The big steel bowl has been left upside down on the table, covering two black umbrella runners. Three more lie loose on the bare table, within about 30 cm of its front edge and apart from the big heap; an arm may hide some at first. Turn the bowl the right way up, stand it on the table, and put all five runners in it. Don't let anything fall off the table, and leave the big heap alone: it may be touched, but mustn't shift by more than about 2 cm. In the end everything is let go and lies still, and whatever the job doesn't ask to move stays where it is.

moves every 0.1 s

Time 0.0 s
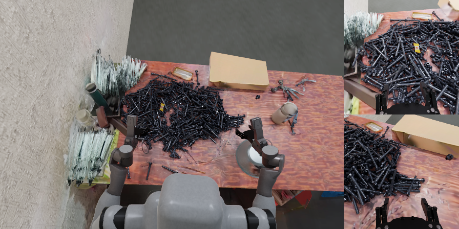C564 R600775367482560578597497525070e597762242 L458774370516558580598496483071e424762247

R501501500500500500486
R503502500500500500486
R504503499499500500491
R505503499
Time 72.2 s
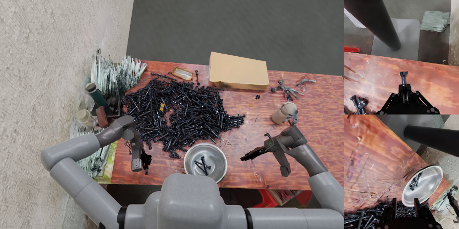C564 R590762323448585492430453447038e643697252 L469783314520586453402512481008e402685300

L533493502501501495500
L534493502501501496500
L534493502501501496500
L534493502500500495500
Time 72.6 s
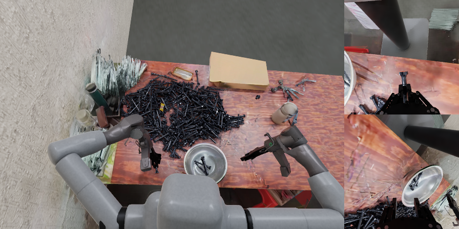C564 R590762323448585492430453447038e643697252 L483780314525585454403518482008e407684304

L533493501500500495500
L533493503501500496500
L533493503501501495500
L534494503501501495500
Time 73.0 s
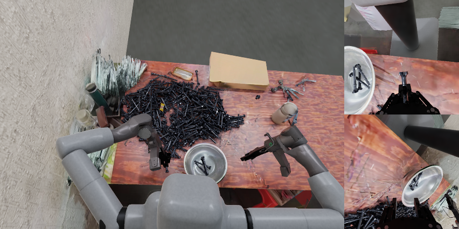C564 R590762323448585492430453447038e643697252 L496777315530584455405525483008e412685309

L534494503501500496500
L534495502501500496500
L534496503501500495500
L534498502501500495500
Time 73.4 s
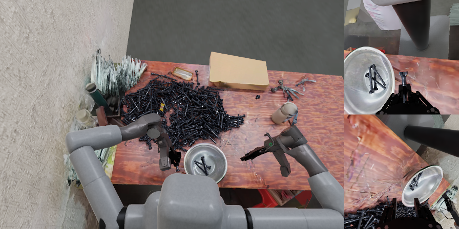C564 R590762323448585492430453447038e643697252 L510775315535583456406531483008e419686313

L534499502501500495500
L534499502501500496500
L534499503500500496500
L535501503500501495500
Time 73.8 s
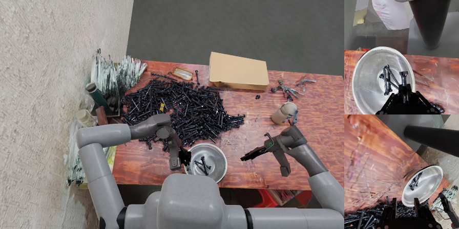C564 R590762323448585492430453447038e643697252 L524775316540581457408536483008e427689317

L534503503501500495500e518516509
L533507502501500495500e517519508
L534510501500500495500
L531515501500500496500
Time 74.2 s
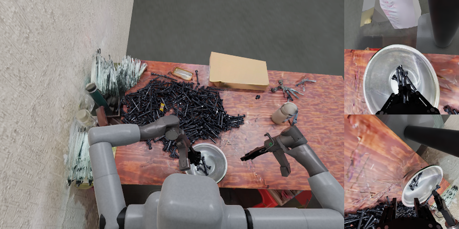C564 R590762323448585492430453447038e643697252 L537779317545579458411542484008e434695320

L528519501501500495500
L523521501500500497500
L517519500
L514516500500500499500
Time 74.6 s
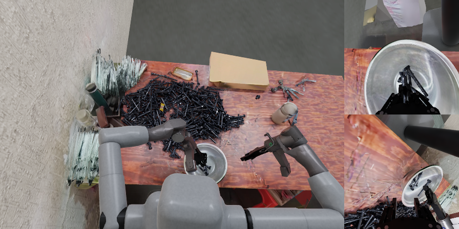C564 R590762323448585492430453447038e643697252 L545786317548577458412546484008e442701322

L508509500
L505508499
L505510500
L505510499
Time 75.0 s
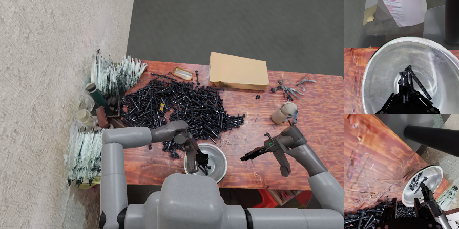C564 R590762323448585492430453447038e643697252 L548790317548577458413546485008e444704322

L504508499e503511499
L504507500e502511499
L505506500
L505506500
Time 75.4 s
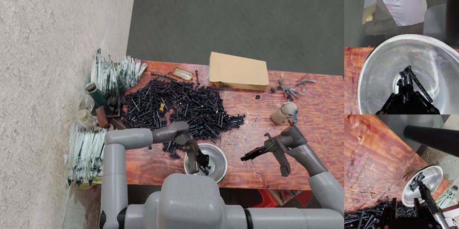C564 R590762323448585492430453447038e643697252 L549793317548577458413546484008e445707322

L504505499
L502504499
L500503499
L499502499
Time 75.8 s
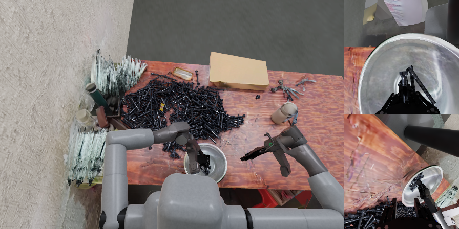C564 R590762323448585492430453447038e643697252 L550793317548577458413546484008e446708322

L499502499
L499502499
L499502499
hold
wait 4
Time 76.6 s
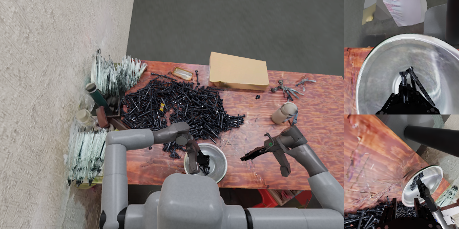C564 R590762323448585492430453447038e643697252 L549794317548577458413546485008e446708322

L502498501
L502498501
L501498501
L501498500
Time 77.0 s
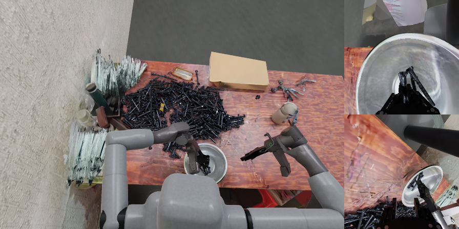C564 R590762323448585492430453447038e643697252 L549794317548577458413546484008e446708322

L501498500
L497478501500500499531
L492458502500500499531
L483452506501500499521
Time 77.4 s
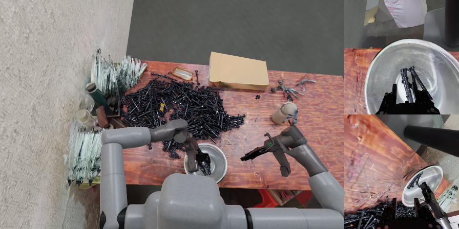C564 R590762323448585492430453447038e643697252 L546785317548577457413546484036e441703322

L474456506
L467463507
L464466507
L463467507e464487485
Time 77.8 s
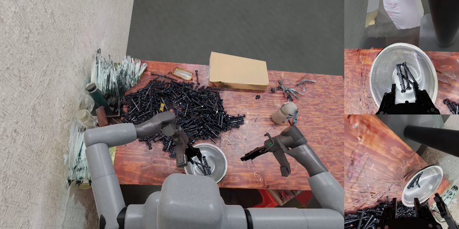C564 R590762323448585492430453447038e643697252 L532771320548577457412545484038e429694319

L464465507e466488483
L481477504
L496491503
L501497499
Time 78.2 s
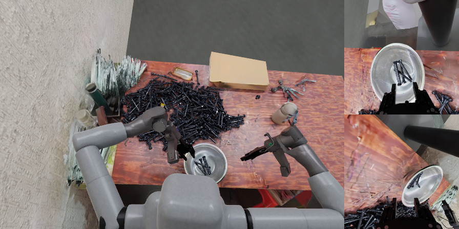C564 R590762323448585492430453447038e643697252 L525764322548577458413546484038e421692315

L501497499
L501497500
L501497500
L502497500
L502497500
L501497500
L501497500
L502497500
L502497500
L502497500
L501497500
L501497500
L501498500
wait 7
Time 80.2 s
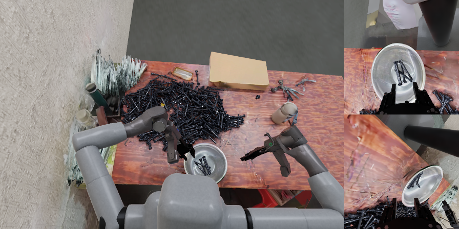C564 R590762323448585492430453447038e643697252 L525764322548577458413546484038e421692315

done
